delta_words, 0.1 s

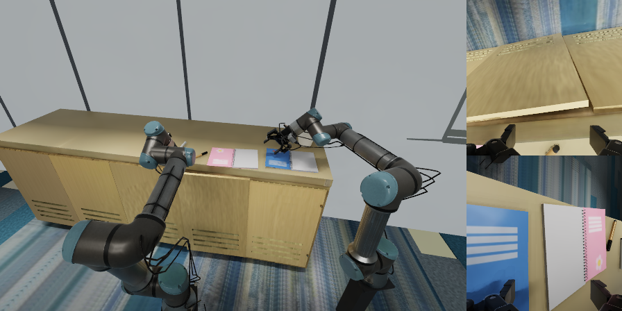R 209 645 1137, -70 71 11, -70 -71 11, 88. L -272 676 1017, 20 87 45, -94 3 35, 88. Camera 719, 0 52 85, 100 -1 0

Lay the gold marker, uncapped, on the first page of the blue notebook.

R right 0 L right 43 down 6 away 88 tipaway 4 cw 19 tipright 1
